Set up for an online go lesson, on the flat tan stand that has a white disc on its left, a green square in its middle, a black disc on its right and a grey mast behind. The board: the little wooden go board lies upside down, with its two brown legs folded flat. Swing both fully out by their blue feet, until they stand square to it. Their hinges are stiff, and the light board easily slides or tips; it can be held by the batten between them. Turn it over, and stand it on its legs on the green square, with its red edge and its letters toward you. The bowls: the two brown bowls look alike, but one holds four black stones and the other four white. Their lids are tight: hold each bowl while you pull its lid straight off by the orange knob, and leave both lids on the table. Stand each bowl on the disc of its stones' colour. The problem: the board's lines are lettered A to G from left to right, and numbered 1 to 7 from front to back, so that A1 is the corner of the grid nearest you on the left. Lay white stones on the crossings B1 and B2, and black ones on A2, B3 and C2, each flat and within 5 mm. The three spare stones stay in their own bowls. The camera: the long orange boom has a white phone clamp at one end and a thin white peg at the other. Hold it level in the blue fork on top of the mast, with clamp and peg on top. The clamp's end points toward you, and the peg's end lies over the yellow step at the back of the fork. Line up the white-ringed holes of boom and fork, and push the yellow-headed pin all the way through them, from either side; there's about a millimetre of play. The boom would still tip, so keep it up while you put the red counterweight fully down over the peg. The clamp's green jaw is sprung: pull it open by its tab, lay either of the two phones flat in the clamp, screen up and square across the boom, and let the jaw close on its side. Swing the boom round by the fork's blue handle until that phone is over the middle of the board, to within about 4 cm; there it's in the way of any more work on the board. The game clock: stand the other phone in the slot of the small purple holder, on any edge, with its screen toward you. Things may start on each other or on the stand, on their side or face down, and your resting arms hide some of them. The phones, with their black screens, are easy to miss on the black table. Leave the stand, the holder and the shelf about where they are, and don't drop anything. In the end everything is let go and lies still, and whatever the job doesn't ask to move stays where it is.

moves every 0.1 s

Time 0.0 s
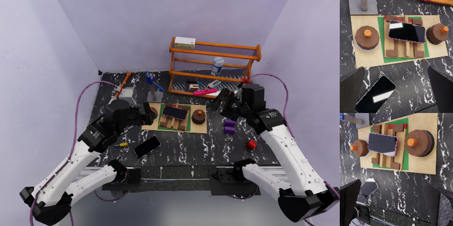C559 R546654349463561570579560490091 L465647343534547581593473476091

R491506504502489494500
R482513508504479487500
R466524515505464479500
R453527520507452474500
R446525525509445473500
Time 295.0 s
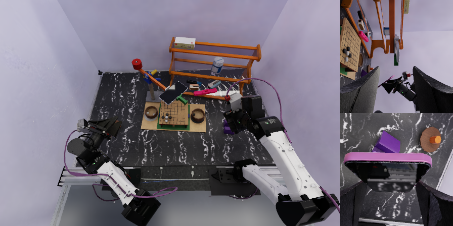C559 R577671342503577564589470533071 L432650338537498593500400498047

R505496546531532529490
R504501544529529526490
R502502539526524522490
R503500537525521518490
R503498531521516514490
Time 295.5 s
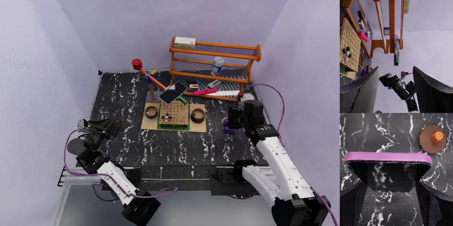C559 R580678349511564576599491493071 L432650338537498593500400498047

R502498526518512510490
R501494522515508507490
R499491521513505505490
R499489519512503504490
R498489518512502503490
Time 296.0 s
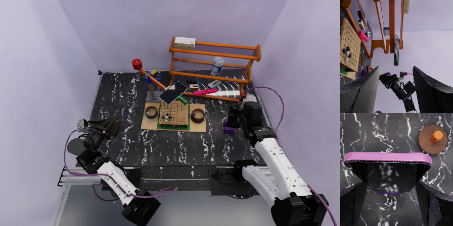C559 R581679351514561578599497485071 L432650338537498593500400498047

R498490517511501503490
R498491517511501503490
R498490516510501502490
R498489515509500502490
R498487514509500501490
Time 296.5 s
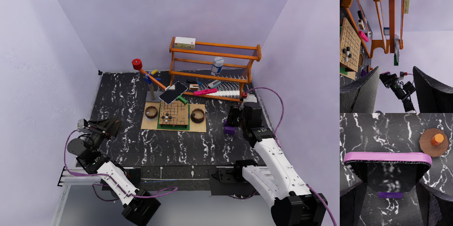C559 R581680352514558580599499484071 L432650338537498593500400498047

R499489511507500501490
R498493508505499501490
R499496505
R499499502
hold
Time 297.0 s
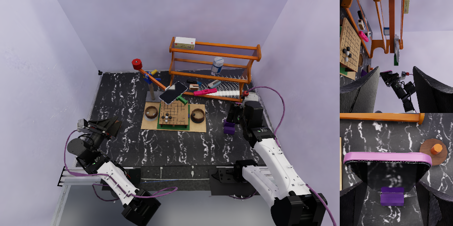C559 R581676356514552584599501483071 L432650338537498593500400498047

R498502499
R499502499
R499502499
R500502499
hold
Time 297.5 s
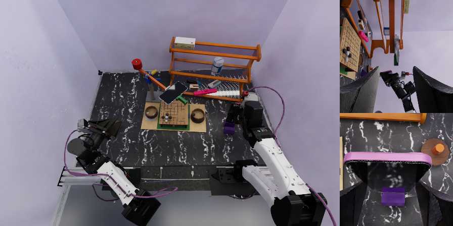C559 R580677356513553584599501484071 L432650338537498593500400498047

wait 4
R500507500500501499490
R501513501
R501519501
R502519504
R502517505504502500490
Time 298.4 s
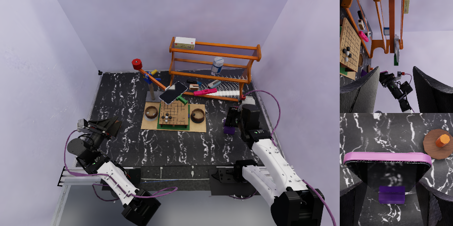C559 R580685354513556582599501484071 L432650338537498593500400498048

R502515506505502500490
R501515502504502500490
R500517498501501499490
R501507500
R500502501
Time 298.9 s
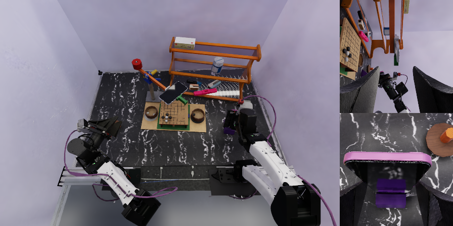C559 R581691354513555583599501484071 L432650338537498593500400498048

hold
hold
hold
hold
hold
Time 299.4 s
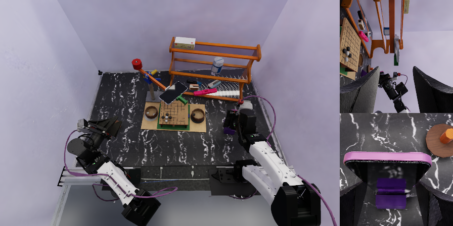C559 R581691354514554583599500483071 L432650338537498593500400498048

hold
hold
hold
hold
hold
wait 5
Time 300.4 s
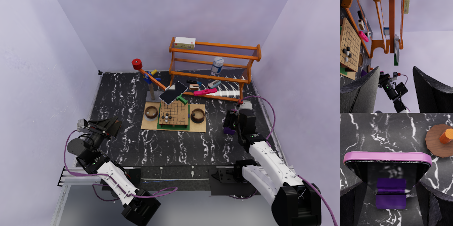C559 R581691354514554583599500483071 L432650338537498593500400498048

R500501499499500501521
R500501499499500501521
R500501499499500500520
hold
hold
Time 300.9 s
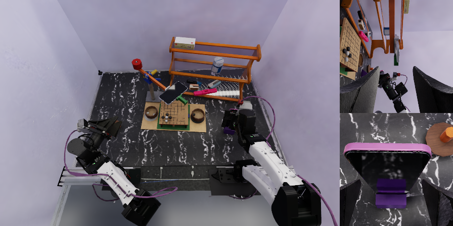C559 R581691354514554583598500483091 L432650338537498593500400498048

hold
hold
hold
R500498501
R499489494
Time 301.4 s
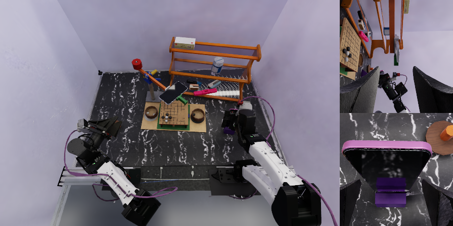C559 R581692353514555582598500483091 L432650338537498593500400498048

R498480487
R496467479
R495455475502500501500
R495454467493499501500
R496461457482498501500
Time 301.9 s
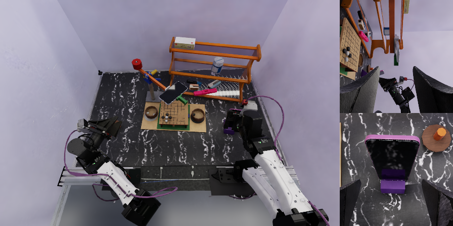C559 R579678346513553584599501485091 L432650338537498593500400498048

R496468454477497500500
R495475453474496500500
R494482464480496501500
R494482477487497502500
R495489487493498502500
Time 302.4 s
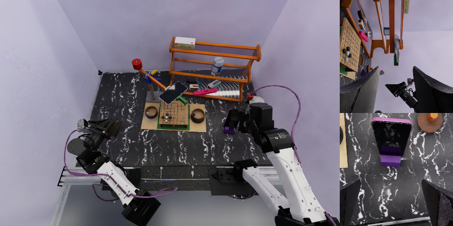C559 R578666335511568572599498487091 L432650338537498593500400498048

R495493492496498502500
R496496496498498502500
R496495498
R496493500
R496493501
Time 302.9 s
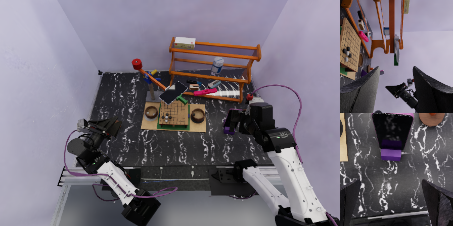C559 R578666333510571570599498488091 L432650338537498593500400498048

R497493502
R498496501
hold
hold
hold
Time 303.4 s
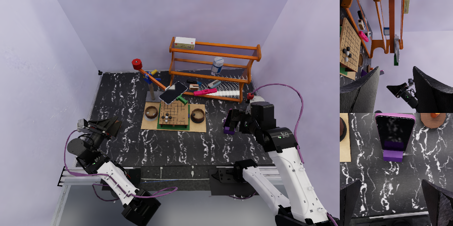C559 R577665334508570571599499489091 L432650338537498593500400498048

hold
hold
hold
hold
hold
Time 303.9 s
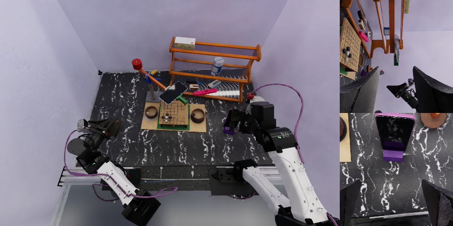C559 R577665334508570571599500489091 L432650338537498593500400498048

hold
hold
hold
hold
hold
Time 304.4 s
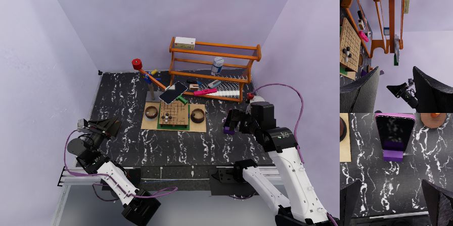C559 R577665334508570571599500489091 L432650338537498593500400498048

done
